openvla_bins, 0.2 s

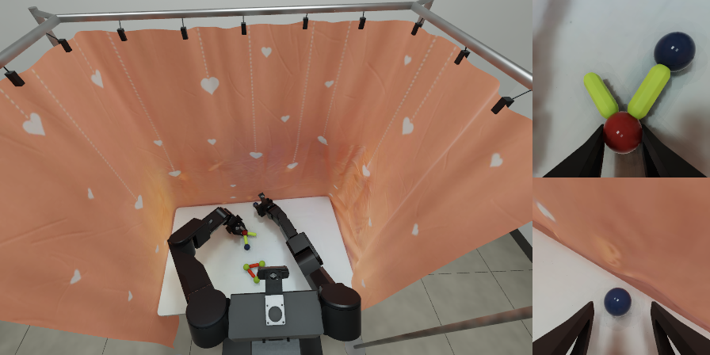R -45 159 1407, -54 -20 82, 78 -49 39, 52. L -128 312 1324, 61 64 47, -66 74 -15, 33. Camera 1252, -1 -63 -78

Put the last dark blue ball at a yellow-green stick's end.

128 128 128 128 128 128 138 128 128 128 128 128 128 66
